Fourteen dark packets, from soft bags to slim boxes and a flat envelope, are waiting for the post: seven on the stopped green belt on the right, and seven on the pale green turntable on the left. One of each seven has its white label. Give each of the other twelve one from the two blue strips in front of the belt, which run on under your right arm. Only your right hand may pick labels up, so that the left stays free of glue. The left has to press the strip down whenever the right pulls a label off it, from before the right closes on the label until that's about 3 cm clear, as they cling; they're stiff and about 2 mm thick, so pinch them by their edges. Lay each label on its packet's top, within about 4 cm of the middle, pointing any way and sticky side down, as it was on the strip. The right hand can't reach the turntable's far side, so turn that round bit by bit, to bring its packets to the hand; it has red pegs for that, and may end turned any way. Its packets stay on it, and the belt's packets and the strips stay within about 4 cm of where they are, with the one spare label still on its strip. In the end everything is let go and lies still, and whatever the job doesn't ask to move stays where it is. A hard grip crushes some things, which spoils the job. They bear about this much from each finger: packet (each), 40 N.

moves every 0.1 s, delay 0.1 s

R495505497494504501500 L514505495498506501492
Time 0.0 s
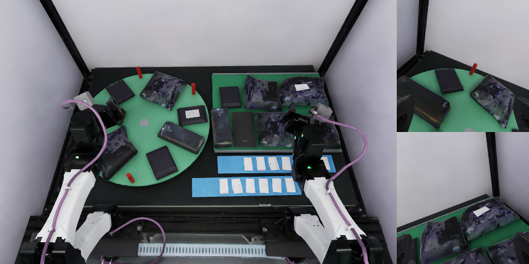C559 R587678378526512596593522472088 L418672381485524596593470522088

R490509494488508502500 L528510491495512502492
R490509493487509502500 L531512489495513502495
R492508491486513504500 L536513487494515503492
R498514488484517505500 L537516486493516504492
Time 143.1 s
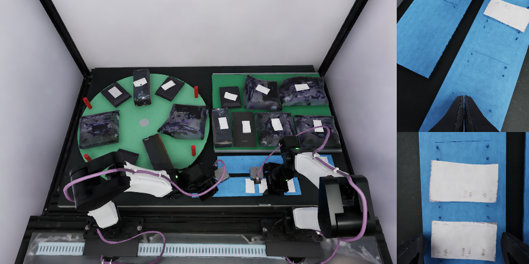C559 R558739333464593497498502600065 L515736333559575529543501410000

R500503500 L511508499501504494500
R500503499 L508507498501504495500
R500503499 L506507497501504496500
R500503499 L503509496501504497500
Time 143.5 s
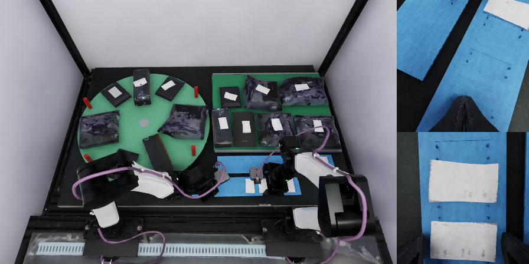C559 R558739333464593497498502600065 L516738333561574529542501409000

R500504499 L502511496500504497500
R500504499 L502512496500503497500
R500504499 L501512496500503498500
R500503499 L501512495499503500500
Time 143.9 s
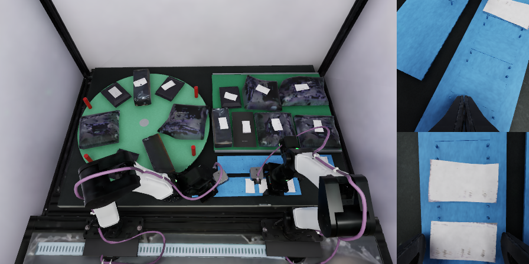C559 R558739333463593498498502600065 L516739333563572530542501409000

R500503499 L499512495499503501500
R500503499 L499512495498503501500
R500504499 L499512495498503501500
R500504499 L499512495498503501500
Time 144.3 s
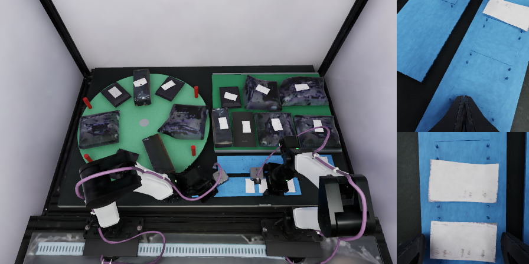C559 R558739333463593498498502600065 L516739334564571530542501409000

R500504499 L498512495498503502500
R500503499 L496512494498503503500
R500503499 L495512495498503504500
R500503499 L495512495498502504500
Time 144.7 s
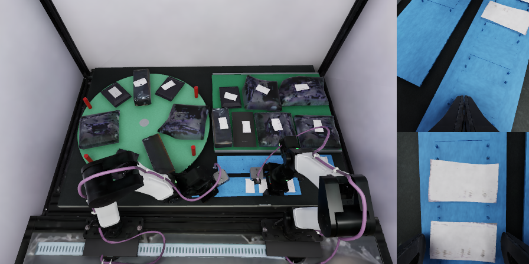C559 R558739333463593498498502600065 L517739334566569530541501409000

R500504499 L495512495497502504500
R500503499 L495512495497502504500
R500503499 L495512495497502504500
R500503499 L495512495497502504500
R500503499500499500487 L495512495497502504500
R500504499500499500487 L495512495497502504500
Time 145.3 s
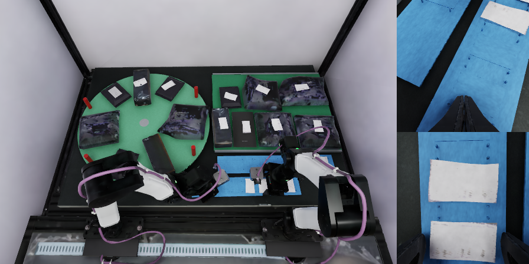C559 R558739333463593498498502600065 L517739334566569531541501409000

R500503498499499499491 L495512494497502504500
R500503497499500499495 L495512494497502504500
R500503497499500499495 L495512495497502504500
R500503497499500499495 L495512495497502504500
R501501498499500499505 L495512495497502504500
R502498498 L495512495497502504500
R502495498 L495512495497502504500
R502492498 L495512494497502504500
R502478499 L495512494497502504500
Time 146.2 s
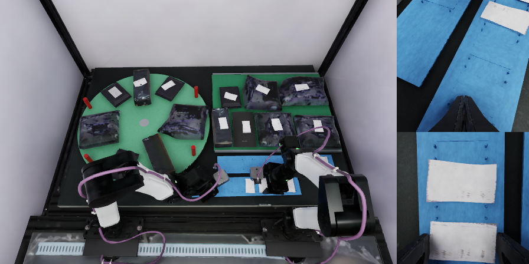C559 R558739333463593498497501600057 L517739334566569531541501409000

R501465499 L495512494497502504500
R501466500 L494512495497502505500
R501475499 L493512495497501505500
R501489494497499499500 L493512495497501505500
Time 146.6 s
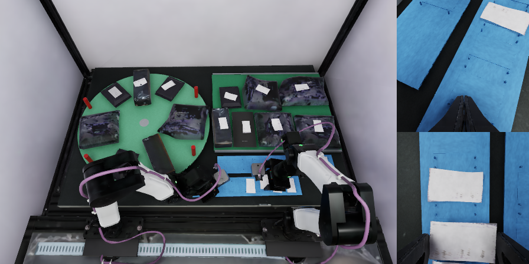C559 R558733335463593500497498600057 L518739334567568530540501409000

R501494493497499499500 L493511495497501505500
R501493497 L493511495497501505500
R501493498 L493510495497501505500
R501494500 L493510495497501505500
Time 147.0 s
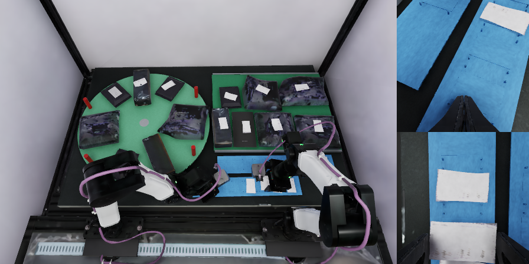C559 R558732333463593497497502600057 L518739334567568530540501408000

R501495502 L493510495497501505500
R501497502 L493510495497501505500
L494510495497501505500
L493510495497501505500
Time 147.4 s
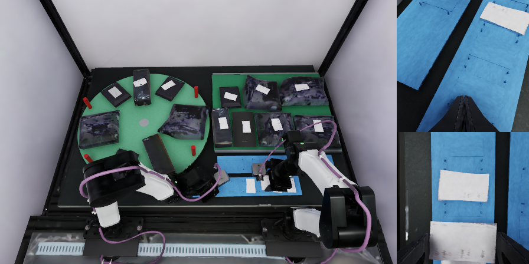C559 R558730333463593497497502600057 L518739334567568530540501408000

L493510495497501505500
L493510495497501505500
L494510495497501505500
R496476504500501501500 L493510495497501505500
R493452507 L493510495497501505500
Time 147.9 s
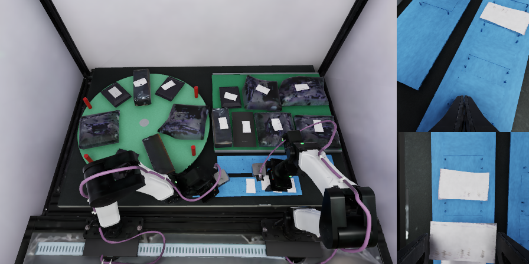C559 R559730333464593497496501600057 L518739334567568530540501408000

R484435514500503501500 L493510495497501505500
R477433514498505501500 L493511495497501505500
R470456511493506501500 L493510495497501505500
R469476512490507500500 L494510495497501505500
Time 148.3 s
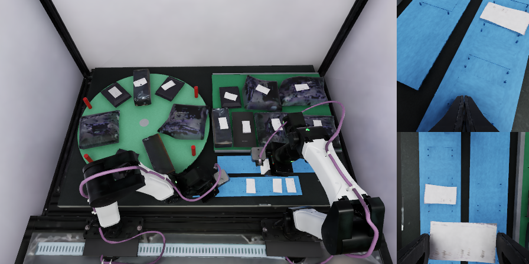C559 R554710342463593506496492600057 L518739334567568530540501408000

R473493512489508500500 L494510495497501505500
R472501518491508499500 L493510495497501505500
R470501524495509500500 L494510495497501505500
R474502523497507500500 L493510495497501505500
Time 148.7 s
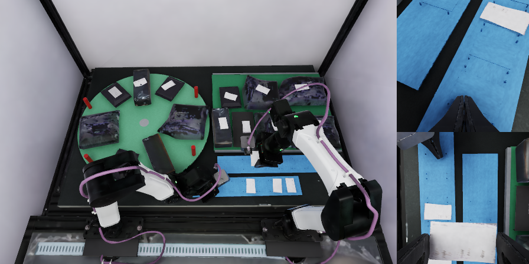C559 R545705346463593500499499600057 L518739334567568530540501408000

R471503526499507500500 L493510495497501505500
R468503529500507500500 L493510495497501505500
R468502528500507501500 L493510495497501505500
R463503528501507501500 L493510495497501505500
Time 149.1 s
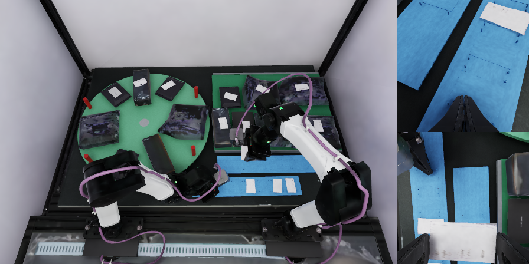C559 R537705352464593499502502600057 L518739334567568530540501408000

R460503526501507501500 L494510495497501505500
R458502524501507501500 L494510495497501505500
R454503522501507501500 L493510495497501505500
R453503520501508501500 L493510495497501505500
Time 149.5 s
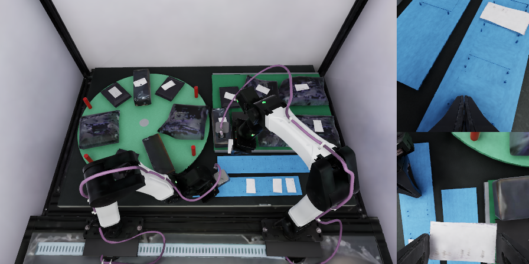C559 R526705358465594500505502600057 L518739334567568530540501408000

R452503518501508501500 L493510495497501505500
R450503516501508502500 L493510495497501505500
R449503514501508502500 L493510495497501505500
R450504512501508502500 L494510495497501505500
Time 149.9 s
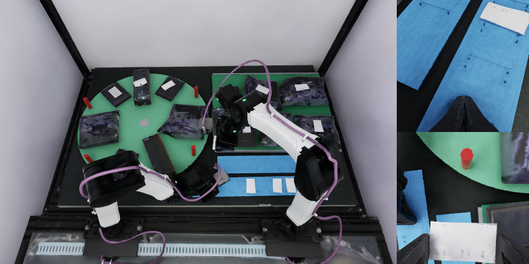C559 R513705361465594501508502600057 L518739334567568530540501408000

R448503509501508502500 L493510495497501505500
R448503507501508502500 L493510495497501505500
R448503506501508501500 L493510495497501505500
R447504506501508501500 L493510495497501505500
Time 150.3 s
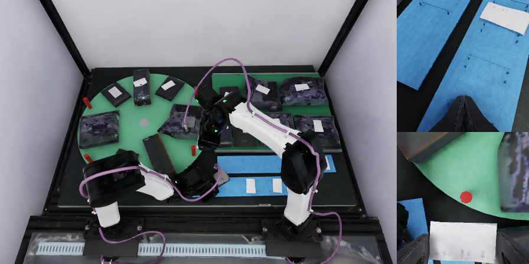C559 R499705362465594503511501599057 L518739334567568530540501408000

R447504505501508501500 L493510495497501505500
R457506503500507501500 L493511495497501505500
R458507501500507501500 L493510495497501505500
R458507500499507500500 L493510495497501505500
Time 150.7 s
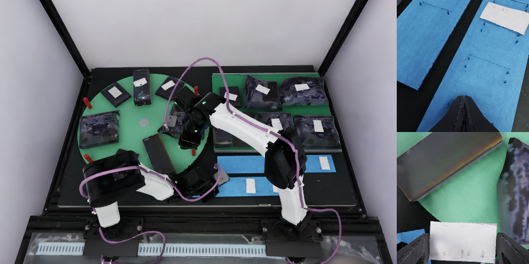C559 R484705363464593505514500599057 L518739334567568530540501408000

R466507501500506500500 L493510495497501505500
R463512499499506500500 L493510495497501505500
R464519497499506499500 L493510495497501505500
R456521499499506500500 L494510495497501505500
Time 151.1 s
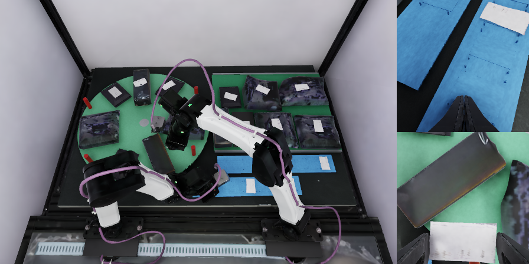C559 R474706363464593507517500599057 L518739334567568530540501408000

R465519499499505500500 L493510495497501505500
R468525497499505499500 L493510495497501505500
R470529498499506499500 L494510495497501505500
R472525500500505500500 L493511495497501505500
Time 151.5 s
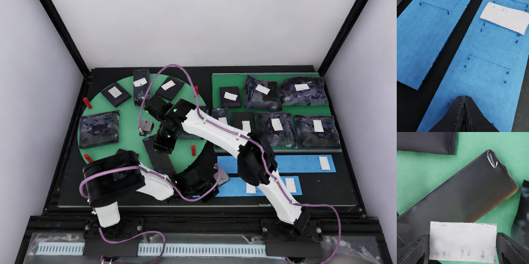C559 R463711363464593507519500598057 L518739334567568530540501408000

R479529499500504500500 L493510495497501505500
R488529498500503500500 L493510495497501505500
R491524502501503501500 L493510495497501505500
R492524502501503501500 L493510495497501505500
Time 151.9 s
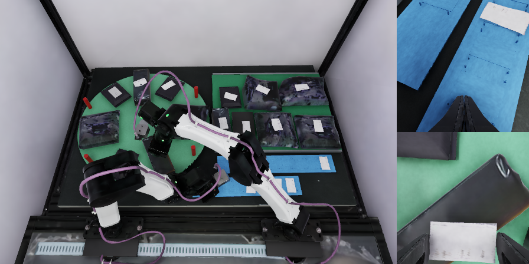C559 R460718362467594506521501598057 L518739334567568530540501408000

R490517503501503502500 L493510495497501505500
R490514502501502502500 L493510495497501505500
R491512502 L494510495497501505500
R492512501 L493510495497501505500
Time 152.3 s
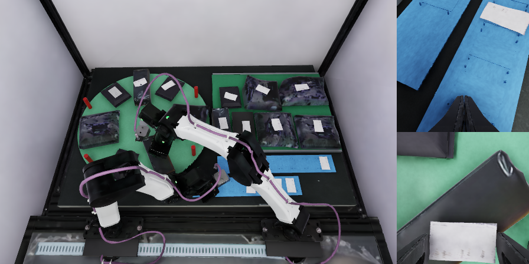C559 R460720362467594507522501598057 L518739334567568530540501408000

R492513501 L493510495497501505500
R492513501 L493510495497501505500
R494512500 L494510495497501505500
R496509499 L493510495497501505500
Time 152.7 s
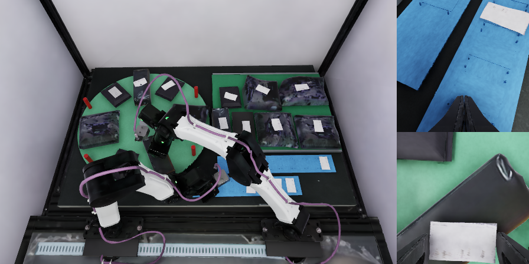C559 R458722363466594507522501597057 L518739334567568530540501408000

R497503499500501500518 L493510495497501505500
R498498500501501501518 L493510495497501505500
R499497500500500500514 L493510495497501505500
R500497501 L493510495497501505500
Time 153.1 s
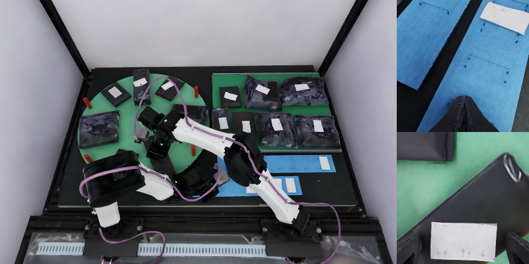C559 R458724362466594507523501597073 L518739334567568530540501408000

R501497500 L493510495497501505500
R501497500 L493510495497501505500
R501473500502500503500 L493510495497501505500
R501449500503500505500 L493510495497501505500
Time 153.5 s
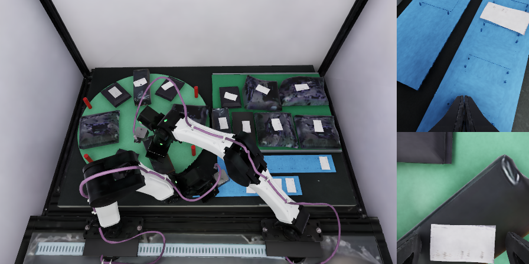C559 R457724363466594508523501597073 L518739334567568530540501408000

R519439500504499506494 L493510495497501505500
R536432501504498507494 L493510495497501505500
R551445500503497505494 L493510495497501505500
R555458504502497504500 L493510495497501505500
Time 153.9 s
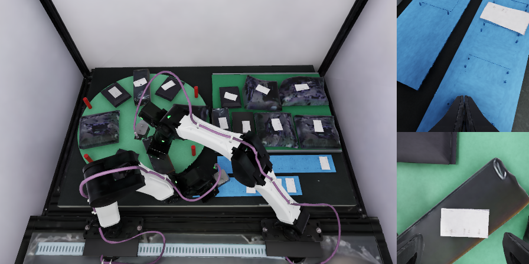C559 R459715361464593509523500597069 L518739334567568530540501408000

R553474507501496504500 L493510495497501505500
R549488504500495503500 L493510495497501505500
R546491501501494504500 L493510495497501505500
R533487501502494506500 L493510495497501505500
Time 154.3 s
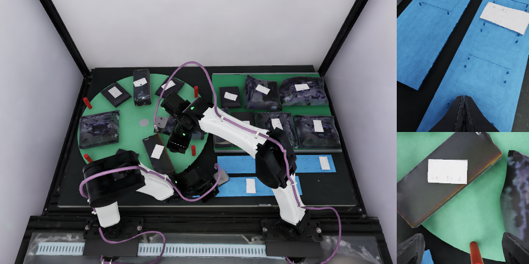C559 R479708363465593509523500597067 L518739334567568530540501408000

R532482502503493507500 L493510495497501505500
R533481504503493508500 L494510495497501505500
R535485502503493507500 L493510495497501505500
R540487500502494506500 L493510495497501505500
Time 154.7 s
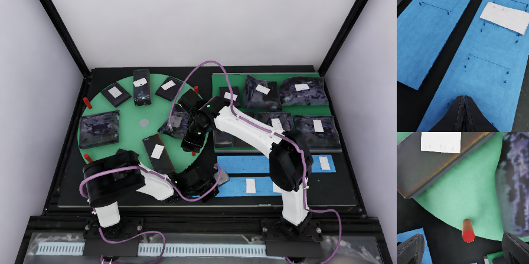C559 R490707364464593507521500598067 L518739334567568530540501408000

R541486499503493506500 L493510495497501505500
R541487498502493506500 L493510495497501505500
R544488496502493506500 L493510495497501505500
R544489493502493506500 L493510495497501505500
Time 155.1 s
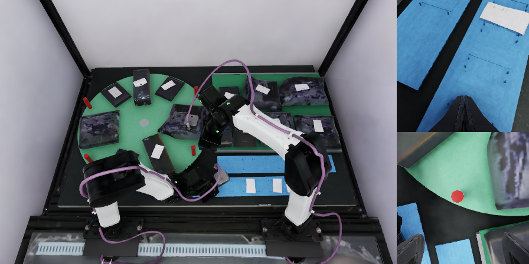C559 R502706364463593507519500598067 L518739334567568530540501408000

R542491489501492505500 L493510495497501505500
R541491486501492505500 L493510495497501505500
R542492483501491504500 L493510495497501505500
R539495481500492504500 L494510495497501505500
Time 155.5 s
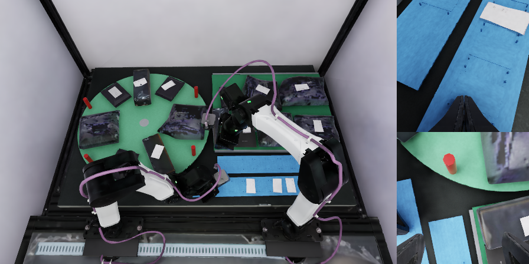C559 R517705364460591508517499599067 L518739334567568530540501408000

R540495478499492504500 L493510495497501505500
R539495476499492504500 L493510495497501505500
R534496476499492504500 L494510495497501505500
R534496472499492504500 L493510495497501505500
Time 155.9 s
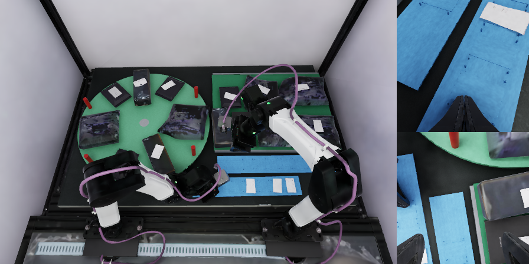C559 R530704361459591507514498599067 L518739334567568530540501408000

R534496469499492504500 L493510495497501505500
R538498465498492504500 L493510495497501505500
R530497469498493504500 L493510495497501505500
R528498467498492504500 L493510495497501505500
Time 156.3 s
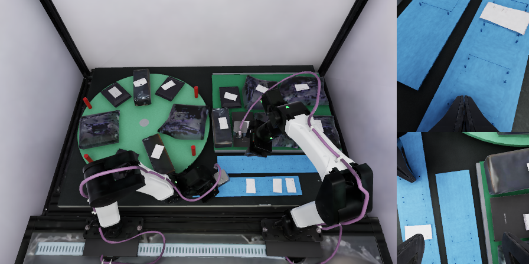C559 R540704357459591507511497599067 L518739334567568530540501408000

R528499465498492504500 L493510495497501505500
R532500462498492504500 L493510495497501505500
R534501460498493505500 L493510495497501505500
R533503459498492505500 L493510495497501505500
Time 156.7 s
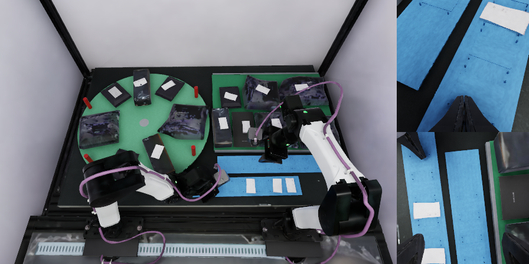C559 R553703350459591507509496600067 L518739334567568530540501408000

R532506458498491505500 L493510495497501505500
R519504465497491505500 L494510495497501505500
R513513468497490506500 L493510495497501505500
R509523471497490506500 L493510495497501505500
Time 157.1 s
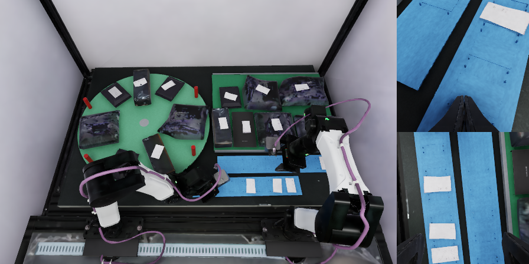C559 R564705343459591507508496600067 L518739334567568530540501408000

R513533469497492506500 L493510495497501505500
R510525477498494506500 L493510495497501505500
R505528485500494505500 L493510495497501505500
R502533492501494504500 L493510495497501505500
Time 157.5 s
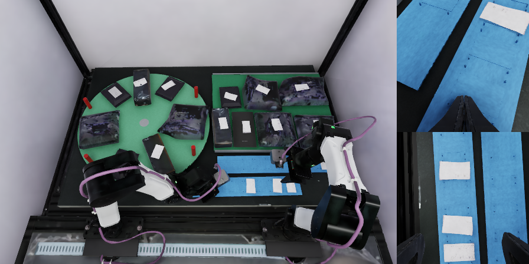C559 R569713336457590500502501600067 L518739334567568530540501408000

R501541491499495504500 L494510495497501505500
R501536493499497503500 L493510495497501505500
R501530497501498502500 L493510495497501505500
R500526499502498502500 L493510495497501505500
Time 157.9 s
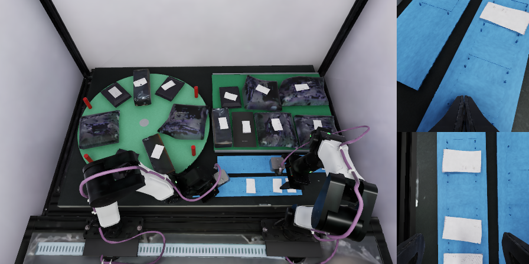C559 R570724334455589497498503600067 L518739334567568530540501408000

R499524497 L493510495497501505500
R499522496 L493510495497501505500
R499517496 L493510495497501505500
R499514495 L493510495497501505500
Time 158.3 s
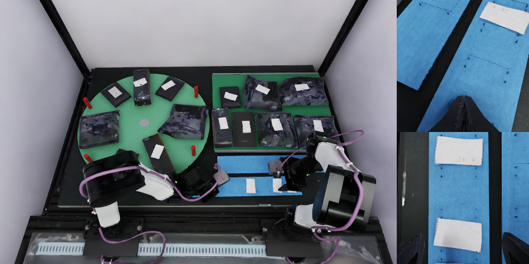C559 R570731334455589497497501600067 L518739334567568530540501408000

R498512494 L493510495497501505500
R497512493 L493510495497501505500
R497512492 L493510495497501505500
R497512492499500503500 L493510495497501505500
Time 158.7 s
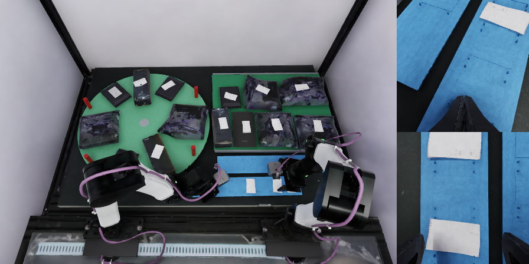C559 R570734335456590499497500600067 L518739334567568530540501408000

R497508492498500503500 L493510495497501505500
R497505492498500503500 L493510495497501505500
R497502492498500503500 L493510495497501505500
R497501491498500503500 L493510495497501505500
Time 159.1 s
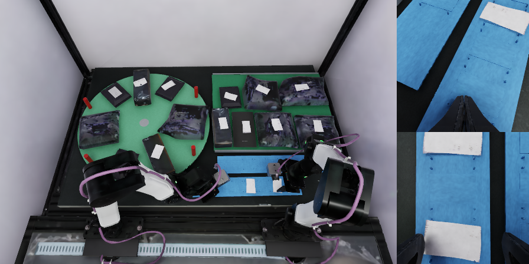C559 R570736335456590499497500600067 L518739334567568530540501408000

R496501491498500503500 L493510495497501505500
R496501490498500503500 L493510495497501505500
R496501491498500503500 L493510495497501505500
R497500493 L493510495497501505500
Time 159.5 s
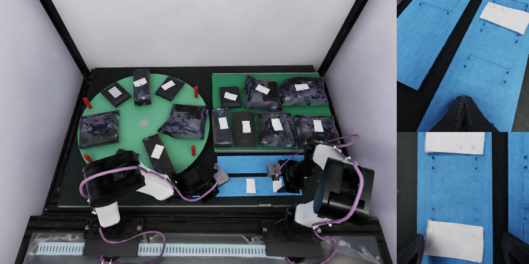C559 R570737334456590498497500600067 L518739334567568530540501408000

R497498496 L493510495497501505500
R497498497 L494510495497501505500
R496498497 L493511495497501505500
R497498498 L493510495497501505500
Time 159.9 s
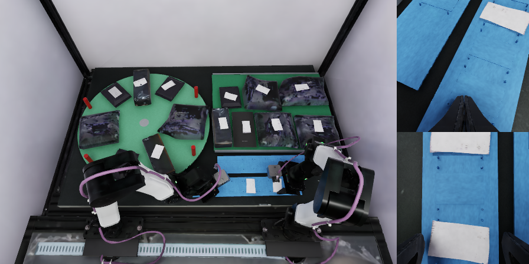C559 R570737334455589498496501600067 L518739334567568530540501408000

R498499499 L493510495497501505500
L493510495497501505500
L493510495497501505500
L493510495497501505500
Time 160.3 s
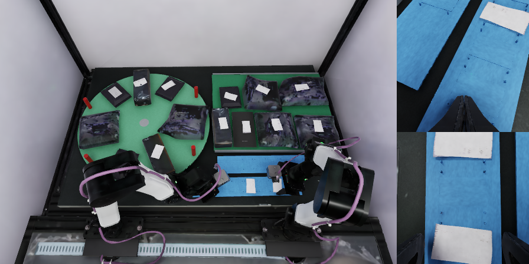C559 R570737333453588497497502600067 L518739334567568530540501408000

L493510495497501505500
R503501500 L493510495497501505500
R505503499 L493510495497501505500
R505503499 L493510495497501505500
R504504499 L493510495497501505500
R502505499 L494510495497501504500
R501506499 L493510495497501505500
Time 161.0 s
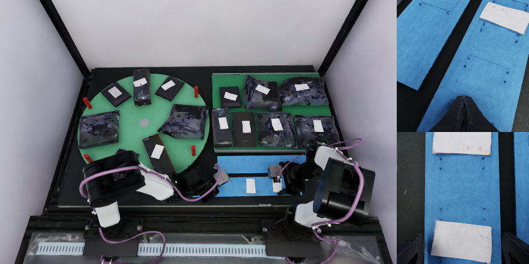C559 R571737333453588498497501600067 L518739334567568530540501408000

R501507500 L493510495497501505500
R502507501 L493510495497500505500
R503507502 L493510495497501505500
R503507503 L493510495497501505500
